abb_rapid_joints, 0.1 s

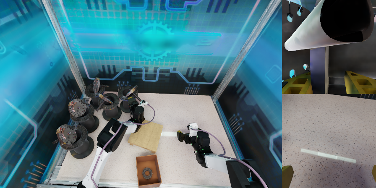R joints 6 87 22 38 -3 -5, 376 -251 84, 87 16 -46, 21 -98 6, 93. L joints -29 138 84 56 -58 91, 568 149 146, 88 48 2, 2 0 -100, 34. Camera -59 43 895, 68 3 -73, 5 -100 1
T_ROB_R: MoveAbsJ [6.5,87.1,22.2,37.9,-3.0,-5.4], vmax, fine, tool0;
T_ROB_R: g_MoveTo 93.0;
T_ROB_L: MoveAbsJ [-28.9,138.3,84.3,55.7,-58.2,90.5], vmax, fine, tool0;
T_ROB_L: g_MoveTo 34.5;

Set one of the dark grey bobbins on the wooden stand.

T_ROB_L: MoveAbsJ [-28.1,139.5,85.8,53.2,-56.2,89.9], vmax, fine, tool0;
T_ROB_L: g_MoveTo 33.8;
